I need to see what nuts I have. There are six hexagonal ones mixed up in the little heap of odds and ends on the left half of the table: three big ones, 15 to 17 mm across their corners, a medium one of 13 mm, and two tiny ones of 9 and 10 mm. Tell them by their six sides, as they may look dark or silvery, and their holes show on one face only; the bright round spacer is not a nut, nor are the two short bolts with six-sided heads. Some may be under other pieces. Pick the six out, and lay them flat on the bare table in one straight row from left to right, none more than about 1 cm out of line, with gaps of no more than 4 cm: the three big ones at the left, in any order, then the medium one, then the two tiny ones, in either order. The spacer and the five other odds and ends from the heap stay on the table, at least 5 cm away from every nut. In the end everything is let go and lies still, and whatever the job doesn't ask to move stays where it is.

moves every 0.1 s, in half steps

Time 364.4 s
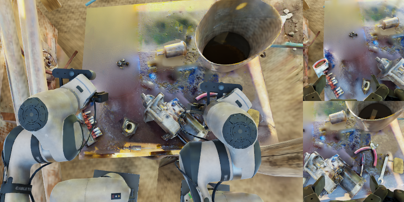C571 R549692309504590543600500491089e559637161 L443688321506588547600498492089e449640170

L503514517496500500463
L503528535494500501463
L507544558489500501466
L509554575488502502476
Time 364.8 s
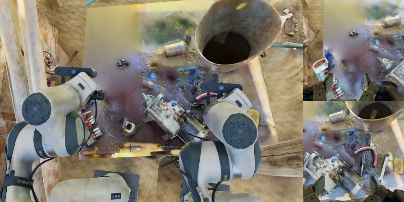C571 R549692309504590543600500491089e559637161 L443692325505589545600498492062e449635175

L514560586483502503486
L516560592482502501500
L517558596482502501500
L517558596482500501500
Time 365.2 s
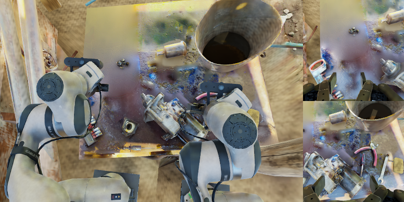C571 R549692309504590543600500491089e559637161 L444701333504592539600499491053e448624189

L517560596482500501500
L518560595484500500500
L517560593484498500500
L519562592484498500500
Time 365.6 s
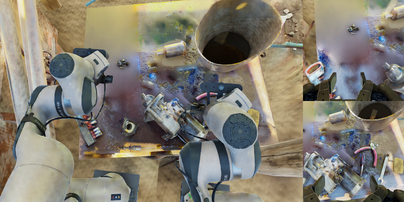C571 R549692309504590543600500491089e559637161 L445712345503595530599500490053e447614212

L519564592484498500500
L518564591485498502500
L518566591485498502500
L517568589485498502500
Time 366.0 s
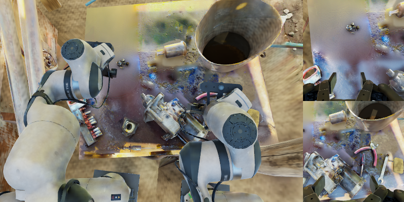C571 R549692309504590543600500491089e559637161 L446721354503597523599500489053e447611229

L515568590487498501500
L513570589487496501500
L513572589486496503500
L514572586486498503500
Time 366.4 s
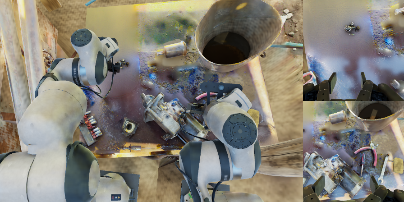C571 R549692309504590543600500491089e559637161 L447733365503599515599499489053e447614250

L513574585486498503500
L512576580484498504500
L510576579484498504500
L509576575482498505500
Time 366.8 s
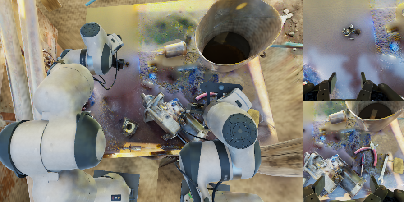C571 R549692309504590543600500491089e559637161 L449743374502600509599499489053e448618265

L508576573482498505500
L510576572482498505500
L509576570486498503500
L507572567490498503500
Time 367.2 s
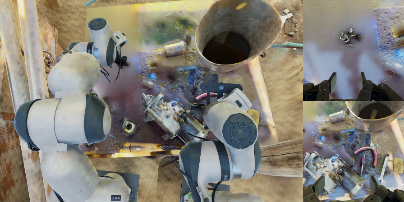C571 R549692309504590543600500491089e559637161 L450757384501600502599499489053e448628281

L505562559495498503500
L507552549
L505532538
L507524533
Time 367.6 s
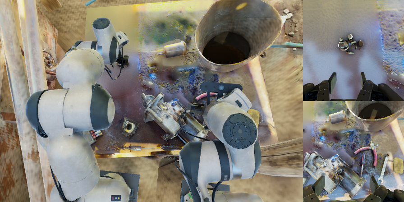C571 R549692309504590543600500491089e559637161 L450766390501600500599499489053e448635289

L506518531
L506516527
L505516525
L505516522
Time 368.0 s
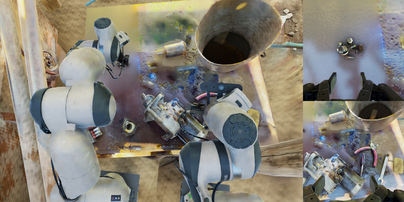C571 R549692309504590543600500491089e559637161 L450769392501600500599499489053e449637292

L505514522
L505514522
L504512520
L503508517
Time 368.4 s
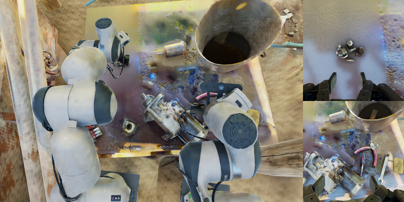C571 R549692309504590543600500491089e559637161 L451771394501600500599499489053e449639294

L503504514
L504500511
L504496511
L503496510
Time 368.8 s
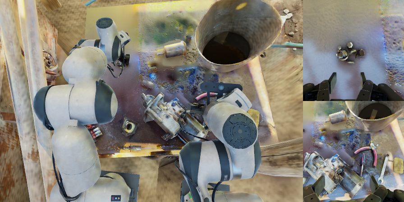C571 R549692309504590543600500491089e559637161 L451771395501600500599499489053e449640294

L503498505
hold
hold
L498500497
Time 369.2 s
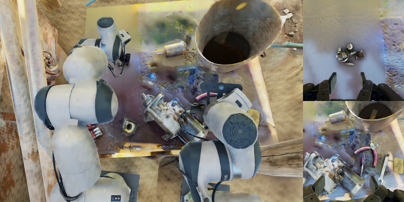C571 R549692309504590543600500491089e559637161 L451771396500600501599500490053e449641295

hold
hold
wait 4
L499498510498506501476
L499498523498514501476
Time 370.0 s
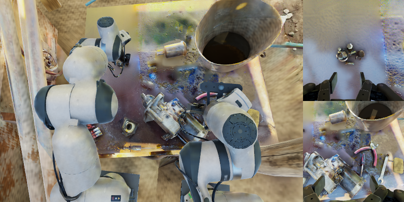C571 R549692309504590543600500491089e559637161 L451771396500600500599500489045e449641295

L500510537500518500479
L502522545499520498489
L502530545501518497500
L503532542501516497500
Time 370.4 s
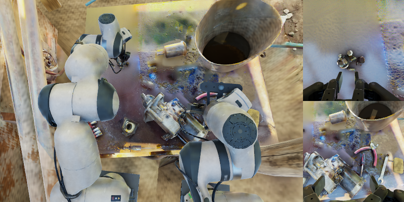C571 R549692309504590543600500491089e559637161 L451772401499600500599501483029e449645298

L502530536501516497500
L502526529499516498500
L502522524499514498500
L501520522499514498500
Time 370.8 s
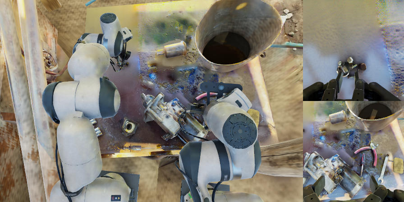C571 R549692309504590543600500491089e559637161 L451776404498600500598501479029e449649301

L502518520501514497500
L502518520500514496500
L502514515500512496500
L501510511500510496500
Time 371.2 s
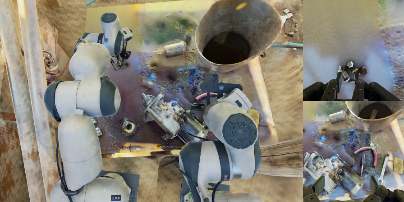C571 R549692309504590543600500491089e559637161 L451777406499600500597501476029e449651302

L501508506501508497500
L502506503501508497500
L504504503501508497500
L504504503501506497500
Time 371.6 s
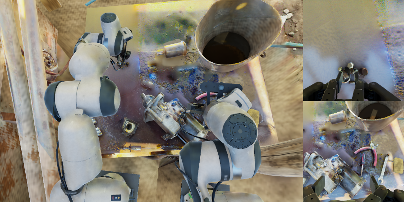C571 R549692309504590543600500491089e559637161 L451778407499600500597501474029e448652303

L502504503
L502504503
L502502503
hold
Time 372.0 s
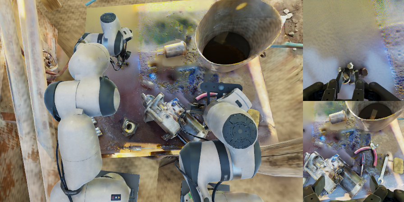C571 R549692309504590543600500491089e559637161 L451778407500600500596500473029e448652303

hold
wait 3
L505500513
L507500526500496500500
L509508529500494500500
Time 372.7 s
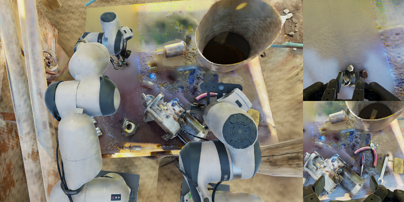C571 R549692309504590543600500491089e559637161 L451778409500600501596500472029e448654304

L510516526497492499500
L510526517497492499500
L509530511496492500500
L508524507496492500500
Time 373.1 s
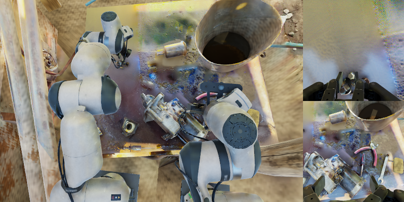C571 R549692309504590543600500491089e559637161 L452781412500600501596500473029e448658306

L508520502497492502500
L507516501498494501500
L506512499498494501500
L506512494498494501500
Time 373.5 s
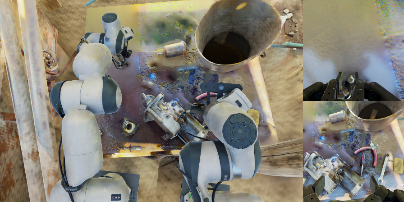C571 R549692309504590543600500491089e559637161 L452784412500600500596500473029e448660307

L505514493498494501500
L506510494498494501500
L505508497500494500500
L505504497501494502500
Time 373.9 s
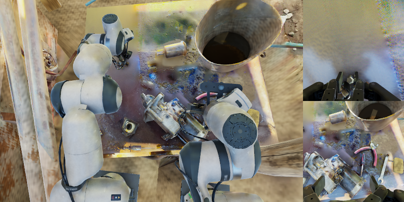C571 R549692309504590543600500491089e559637161 L452786411500600499596499473029e448661307

L504500500501494502500
L504500500501494502500
L504500500501494502500
L504500500501494502500
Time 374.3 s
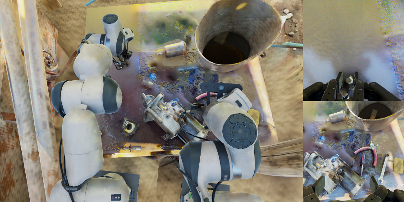C571 R549692309504590543600500491089e559637161 L452786411500600499597499474029e448661307

hold
hold
hold
hold
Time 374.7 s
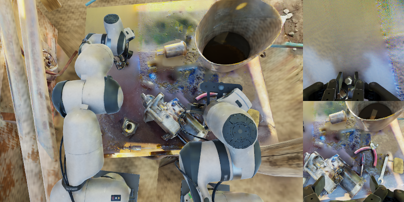C571 R549692309504590543600500491089e559637161 L453786412500600500597500476029e449661307

hold
hold
hold
hold
hold
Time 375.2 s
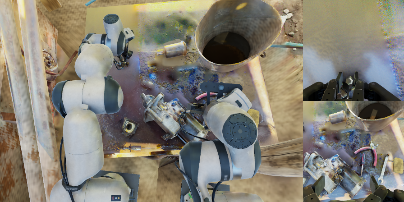C571 R549692309504590543600500491089e559637161 L452786412500600500597500476029e449661307

L501500497499500498472
L501498497500500500472
L502498499500500500475
L500498500500500500485
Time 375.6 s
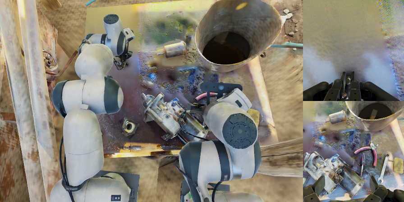C571 R549692309504590543600500491089e559637161 L453786411500600500597500476014e449661307

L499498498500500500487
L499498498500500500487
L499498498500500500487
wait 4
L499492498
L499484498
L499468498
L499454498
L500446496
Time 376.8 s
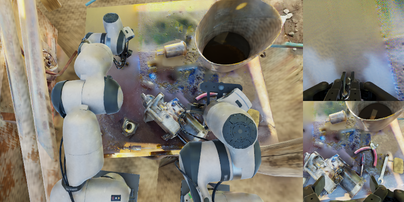C571 R549692309504590543600500491089e559637161 L453783413500600501597501476014e449659307

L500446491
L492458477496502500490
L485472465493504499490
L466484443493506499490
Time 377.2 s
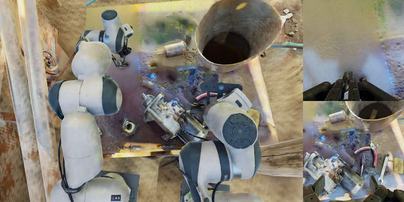C571 R549692309504590543600500491089e559637161 L452778412500600502597501476004e449655304

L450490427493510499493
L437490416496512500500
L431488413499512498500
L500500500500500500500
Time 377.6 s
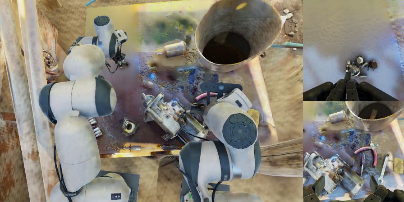C571 R549692309504590543600500491089e559637161 L443778403500600500597500475001e446650301

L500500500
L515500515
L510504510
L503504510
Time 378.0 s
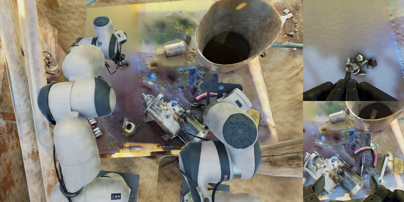C571 R549692309504590543600500491089e559637161 L444778402500600500597501475001e446648301

L501504511
L501504511
L515504526500500500524
L528504542500500500524
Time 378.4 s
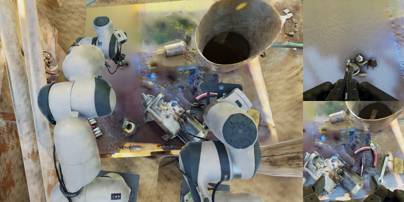C571 R549692309504590543600500491089e559637161 L445778403500600501597501475008e446649301

L539506554500498500521
L544508555497498499512
L540508551
L533508548495496498500
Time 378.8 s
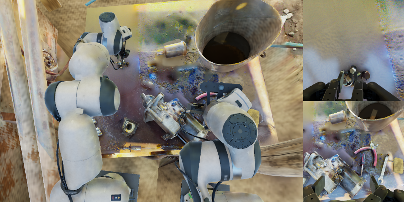C571 R549692309504590543600500491089e559637161 L451778410500600502597501476025e448653304

L522514540496496500500
L516520532
L509526525
L503532519
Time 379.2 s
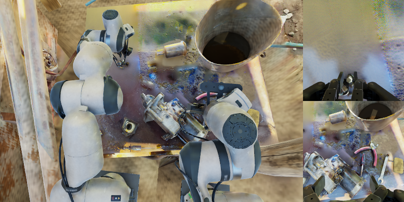C571 R549692309504590543600500491089e559637161 L453780413500600502597501477025e449658306

L501532513
L500530509
L498526505
L499522503
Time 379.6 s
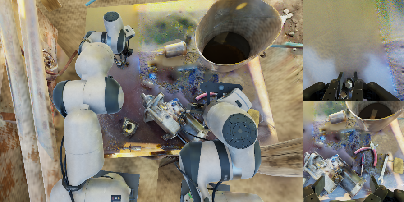C571 R549692309504590543600500491089e559637161 L453784414500600501597500477025e449661307

L500516504
L498510505
L499506507
L500506509
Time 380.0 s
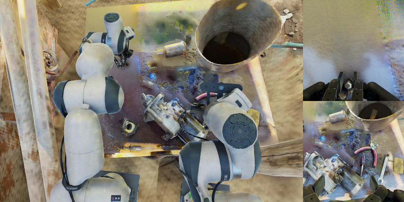C571 R549692309504590543600500491089e559637161 L453785413500600500597500477025e449662308

L497506504
L496506497
L496504493
L495504487
L496502489
L496498489
L497496490
L498494492
L498494492
L498494492
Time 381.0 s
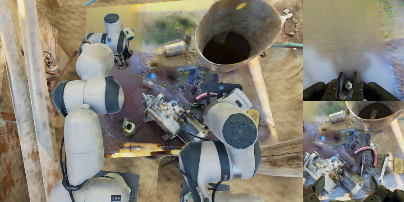C571 R549692309504590543600500491089e559637161 L453786412500600500597500477025e449662308

L498494492
L498494492
L499492494
L500494496
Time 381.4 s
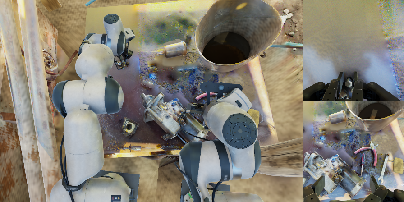C571 R549692309504590543600500491089e559637161 L453786412499600500597500477025e449661307

L501496497
hold
hold
hold
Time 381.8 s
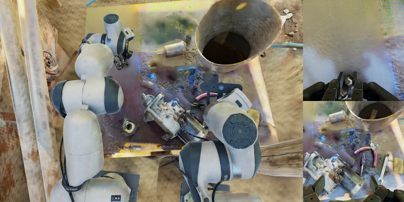C571 R549692309504590543600500491089e559637161 L453785411499600500597500477025e449660307

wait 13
L500500500
L499498498
L499498498499500498476
L499498498499500498476
L499498498499500498479
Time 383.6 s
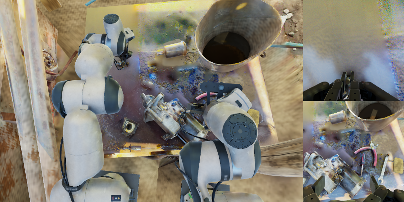C571 R549692309504590543600500491089e559637161 L453785411499600500597500477012e449660307

L499498498499500498488
L499498498499500498488
L499498498499500498488
hold
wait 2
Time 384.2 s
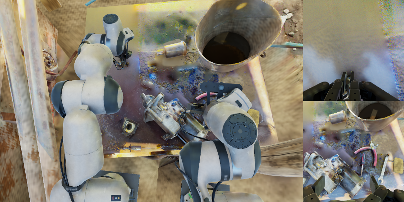C571 R549692309504590543600500491089e559637161 L452785411500600500597500477012e449660307

hold
L502492499
L502486499
L502472499
L501460497
L500452496
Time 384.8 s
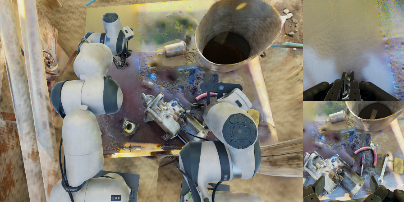C571 R549692309504590543600500491089e559637161 L453782412500600501597500477012e449659306

L500450491
L492462482
L485474469497504499490
L466486448496508500490
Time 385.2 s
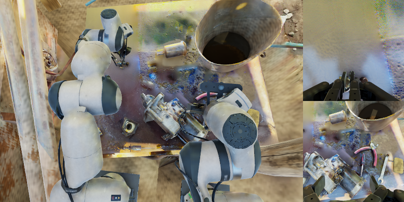C571 R549692309504590543600500491089e559637161 L451777412500600501597500477012e448656305

L452494426496510500490
L441494414498510501490
L434492411500510500490
L445490416502510499490
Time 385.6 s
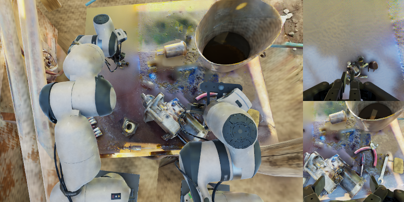C571 R549692309504590543600500491089e559637161 L443778403500600499597500475012e445650301

L445488416503510501490
L445488414503510501490
L455488422503510501490
L451488420503510501490
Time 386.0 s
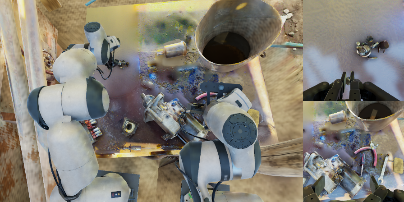C571 R549692309504590543600500491089e559637161 L435778393500600499596499472012e442643297

L450490422503512501490
L462490439503510501490
L469496448503510501490
L477502458503510501490
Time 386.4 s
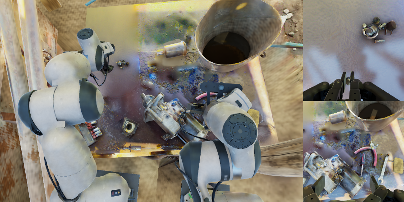C571 R549692309504590543600500491089e559637161 L429778385500600499595499470012e439639293

L485512469503512501490
L491520480503512501490
L496522489503510501490
L497524495503508501490
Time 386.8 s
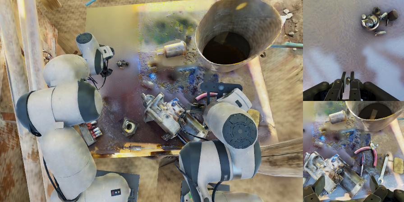C571 R549692309504590543600500491089e559637161 L428781382500600498594499467013e439639293

L497524499503506501490
L497526502503506501490
L495528503503506501490
L495528503503506501490
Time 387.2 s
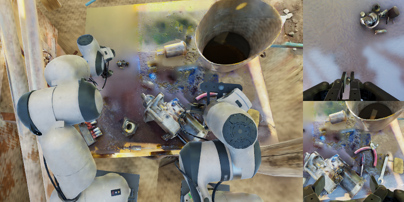C571 R549692309504590543600500491089e559637161 L428783381501600498594499466013e439640293

L493526504
L494524506
L494518506
L494512506
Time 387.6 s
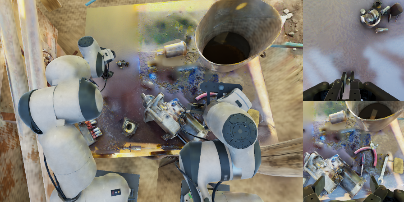C571 R549692309504590543600500491089e559637161 L428785381501600498594499466013e438641294

L493508508
L493508508
L493508508
L493508508
L494506506
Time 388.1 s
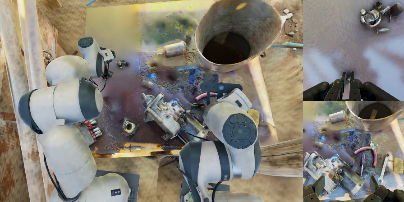C571 R549692309504590543600500491089e559637161 L428786382501600499594499465013e438641295

L496506505
L497504504
hold
hold
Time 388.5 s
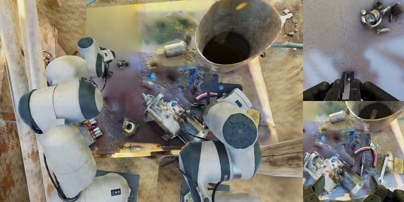C571 R549692309504590543600500491089e559637161 L427786382501600500593499464013e438641295

hold
L498502501499500503514
L500502500498500501509
L500502500500498500509
